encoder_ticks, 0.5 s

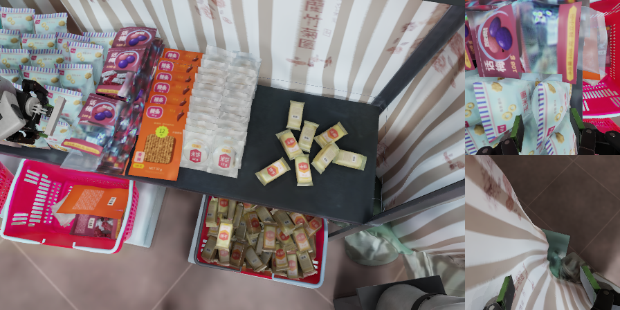R joints -8 -52 -25 -153 -8 128 -27, 346 -506 813, 46 1 -89, 4 -100 1, 87. L joints 87 44 -72 -121 49 134 99, 571 483 561, 17 -7 -98, -93 33 -18, 66. Camera 154 87 1320, 33 -5 -94, -15 -99 0
1952,1458,1761,313,1959,3504,1745,87,3042,2547,1234,676,2609,3572,3176,66

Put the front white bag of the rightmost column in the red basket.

1952,1458,1761,313,1959,3504,1745,88,2996,2569,1289,685,2648,3603,3151,65
